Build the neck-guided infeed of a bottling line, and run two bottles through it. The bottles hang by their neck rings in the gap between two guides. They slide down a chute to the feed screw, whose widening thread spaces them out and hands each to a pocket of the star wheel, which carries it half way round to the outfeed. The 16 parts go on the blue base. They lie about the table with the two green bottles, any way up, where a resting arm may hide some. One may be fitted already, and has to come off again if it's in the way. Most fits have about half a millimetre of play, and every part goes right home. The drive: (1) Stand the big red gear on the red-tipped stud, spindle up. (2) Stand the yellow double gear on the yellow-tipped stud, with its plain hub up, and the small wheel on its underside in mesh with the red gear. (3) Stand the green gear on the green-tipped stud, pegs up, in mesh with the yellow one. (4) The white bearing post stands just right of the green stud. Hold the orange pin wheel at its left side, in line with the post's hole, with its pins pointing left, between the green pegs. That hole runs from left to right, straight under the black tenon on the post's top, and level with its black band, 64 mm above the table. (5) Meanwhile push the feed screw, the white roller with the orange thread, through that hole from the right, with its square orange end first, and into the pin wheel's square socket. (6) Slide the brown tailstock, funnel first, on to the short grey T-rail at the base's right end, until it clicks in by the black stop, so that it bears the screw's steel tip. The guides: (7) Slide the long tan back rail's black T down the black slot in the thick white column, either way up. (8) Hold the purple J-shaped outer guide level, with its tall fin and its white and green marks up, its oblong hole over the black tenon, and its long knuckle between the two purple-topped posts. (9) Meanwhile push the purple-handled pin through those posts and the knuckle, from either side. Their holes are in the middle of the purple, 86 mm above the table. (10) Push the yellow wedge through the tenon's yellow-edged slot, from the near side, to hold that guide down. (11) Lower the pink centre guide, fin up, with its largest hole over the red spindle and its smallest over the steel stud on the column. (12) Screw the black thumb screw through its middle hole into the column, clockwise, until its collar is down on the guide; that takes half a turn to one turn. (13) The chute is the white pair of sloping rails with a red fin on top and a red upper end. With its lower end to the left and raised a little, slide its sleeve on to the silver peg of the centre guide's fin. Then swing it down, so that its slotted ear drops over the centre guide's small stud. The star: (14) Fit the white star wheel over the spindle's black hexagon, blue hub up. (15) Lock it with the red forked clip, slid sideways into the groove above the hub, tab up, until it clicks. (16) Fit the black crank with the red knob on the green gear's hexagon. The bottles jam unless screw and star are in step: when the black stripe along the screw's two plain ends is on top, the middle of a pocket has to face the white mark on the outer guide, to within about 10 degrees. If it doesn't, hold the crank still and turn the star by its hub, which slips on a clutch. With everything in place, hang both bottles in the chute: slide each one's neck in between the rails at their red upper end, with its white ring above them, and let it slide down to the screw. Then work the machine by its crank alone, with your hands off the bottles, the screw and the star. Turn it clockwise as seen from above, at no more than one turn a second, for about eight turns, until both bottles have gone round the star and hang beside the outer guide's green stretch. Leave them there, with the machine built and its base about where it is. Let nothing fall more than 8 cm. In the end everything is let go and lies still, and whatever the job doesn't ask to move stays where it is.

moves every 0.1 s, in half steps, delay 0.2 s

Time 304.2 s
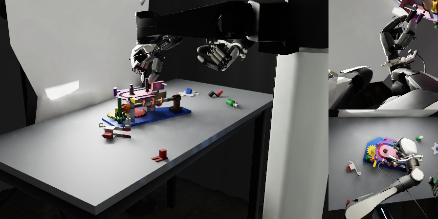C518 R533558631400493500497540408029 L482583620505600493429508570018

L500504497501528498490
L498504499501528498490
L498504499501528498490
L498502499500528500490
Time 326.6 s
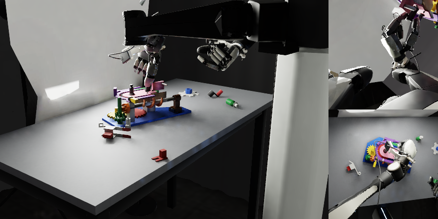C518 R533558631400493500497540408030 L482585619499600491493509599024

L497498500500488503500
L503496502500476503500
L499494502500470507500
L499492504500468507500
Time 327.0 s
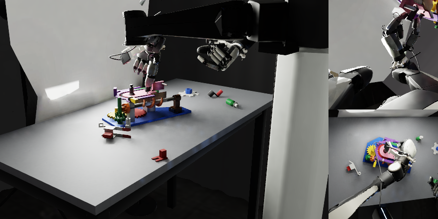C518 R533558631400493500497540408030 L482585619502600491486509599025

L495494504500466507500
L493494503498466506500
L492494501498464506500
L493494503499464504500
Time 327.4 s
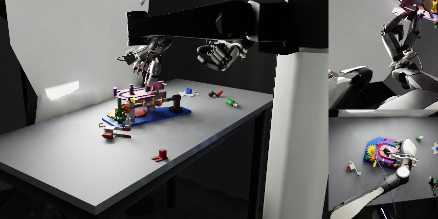C518 R533558631400493500497540408030 L483585619504600492462509592025

L493494503499464504500
L495494504499464504500
L495494504499464504500
L496494502499464504500
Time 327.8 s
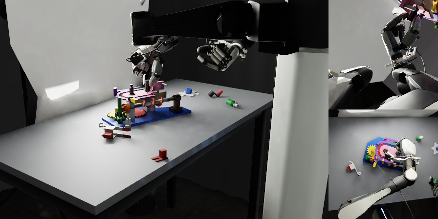C518 R533558631400493500497540408030 L482585619506600492437510577025

L496494502498462503500
L495494504499462502500
L498494503499462502500
L499494502499462502500
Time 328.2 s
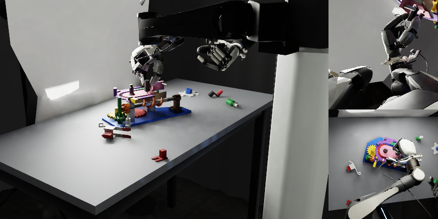C518 R533558631400493500497540408030 L482585619507600494421509560025

L499494502499464502500
L499494502499462502500
L500496500497462500500
L498496499497464500500
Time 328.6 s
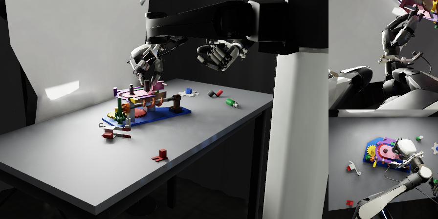C518 R533558631400493500497540408030 L482584619508600497406509534025

L500496500497466500500
L501496498497466500500
L501496498498478499500
L500496500498494499500
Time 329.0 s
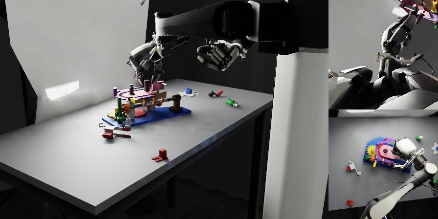C518 R533558631400493500497540408030 L482584619508600498401509513025

L497496500
L494496501
L494496501
L496496502
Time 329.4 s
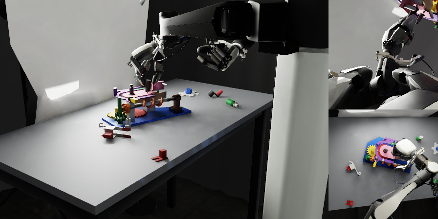C518 R533558631400493500497540408030 L483585619509600498401509507025

L499496502
hold
hold
hold
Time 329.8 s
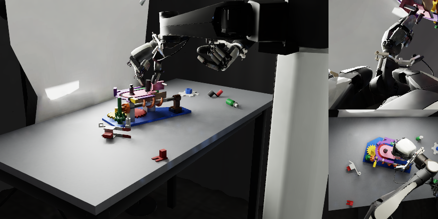C518 R533558631400493500497540408030 L482584619509600498401509507025

hold
L500500500500500500479
L500500500500500500479
L500500500500500500487
L500500500500500500493
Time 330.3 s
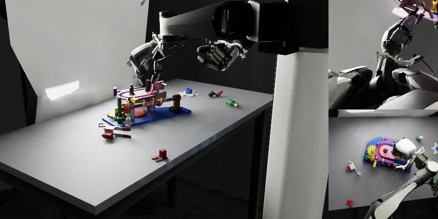C518 R533558631400493500497540408030 L482584619509600498401509507019

L500500500500500500493
L500500500500500500493
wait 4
L497502498
L495508494
L496510495500508503490
L498508496499516502490
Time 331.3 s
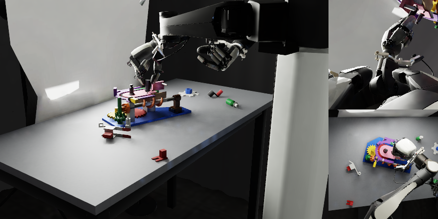C518 R533558631400493500497540408030 L482584619509600498401509507019

L498508496500524500490
L497508498500528500490
L498508496500532500490
L498508496500536500490
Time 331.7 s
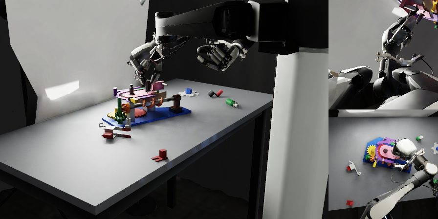C518 R533558631400493500497540408030 L482584619508600497402508519019

L498510496500538500490
L497508498501538498490
L497508498501538498490
L498508496501538498490
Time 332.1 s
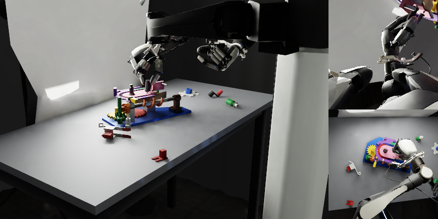C518 R533558631400493500497540408030 L482584619506600494412508546019

L498508496500536497490
L500510497500536497490
L500508497501522498490
L501508496501508498490
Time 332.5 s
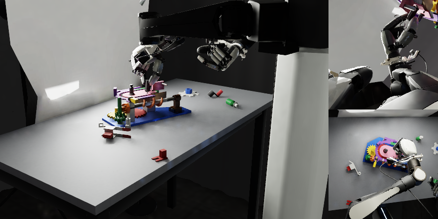C518 R533558631400493500497540408030 L482584619505600493424509565018

L501508496
L501508496
L500500500
hold
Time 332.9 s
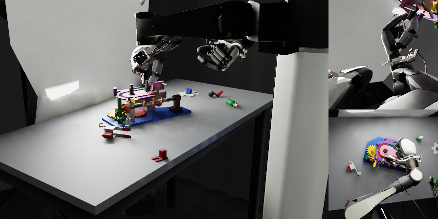C518 R533558631400493500497540408030 L482584619505600493429508570018

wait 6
L501502498500514500490
L501504496500528500490
L500504497501534498490
L500502497501534498490
L500502497501534498490
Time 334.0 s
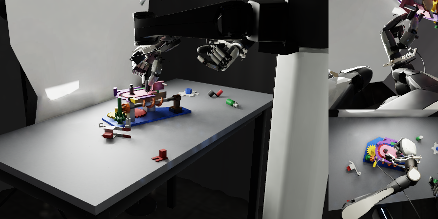C518 R533558631400493500497540408030 L482584619504600492438509578018

L501504498501534498490
L501504498501534498490
L501504498501534498490
L498504499501532498490
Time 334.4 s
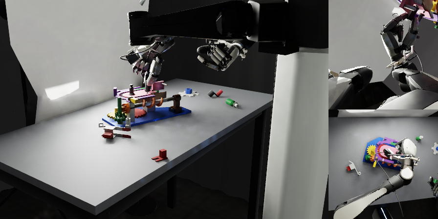C518 R533558631400493500497540408030 L482585619502600491462509592018

L496504499501532498490
L497504498501532498490
L501504498501530496490
L501504498501516496490
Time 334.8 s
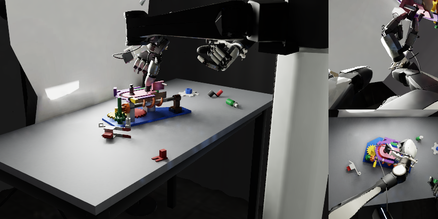C518 R533558631400493500497540408030 L482585619498600491483508598018

L501504498500502493490
L500504497
L500504497
L500500500
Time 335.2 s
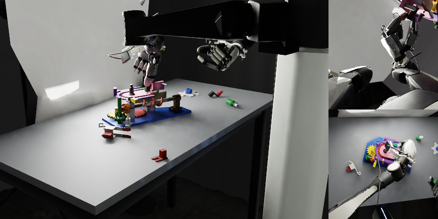C518 R533558631400493500497540408030 L482585619499600492494508600018

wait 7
L498500499500500500518
L500500500500500500518
L500500500500500500513
L499500502502500501507
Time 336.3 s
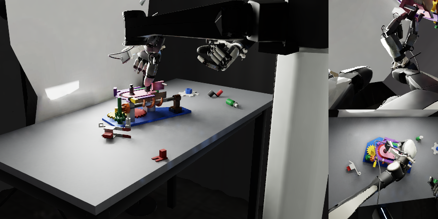C518 R533558631400493500497540408030 L482585619500600492494508599019

L499498502503500500506
L499500502502502501505
hold
L504498501500488500500
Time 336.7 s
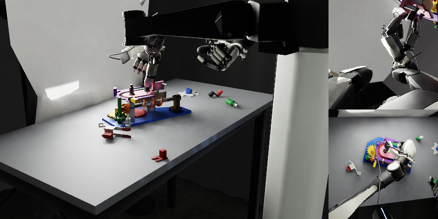C518 R533558631400493500497540408030 L482585619500600492493508599024

L506496502500474500500
L499494502498470506500
L500494503500468507500
L498494503500466507500
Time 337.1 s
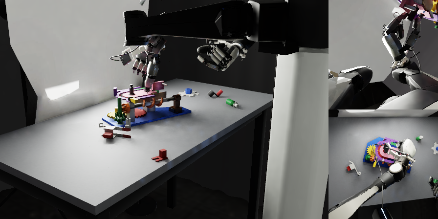C518 R533558631400493500497540408030 L482585619504600491477509597024

L494496501498464506500
L496496502499464504500
L499496502499462504500
L499496502499462504500
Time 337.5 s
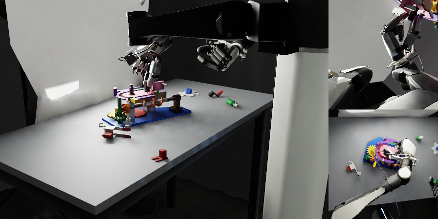C518 R533558631400493500497540408030 L482585619504600492456509589024

L500496503498464503500
L500496503499462502500
L500496503500462503500
L500496503500462503500
